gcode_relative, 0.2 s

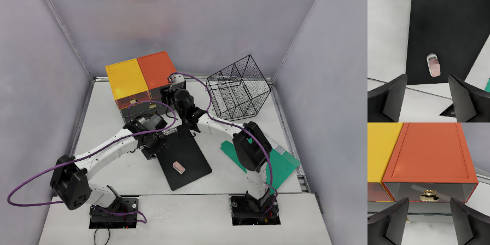R 467 63 245, 92 38 -10, 38 -92 -2, 63. L 212 106 134, 30 -7 -95, 57 -79 24, 61. Camera -162 9 970, 53 -1 -85, -2 -100 0

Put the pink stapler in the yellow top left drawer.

T1 G91 G1 X3.2 Y2.7 Z14.5 A0.0 B2.7 C2.4 S61.7
T2 G91 G1 X-13.3 Y-20.2 Z-13.5 A3.7 B0.1 C2.8 S61.0
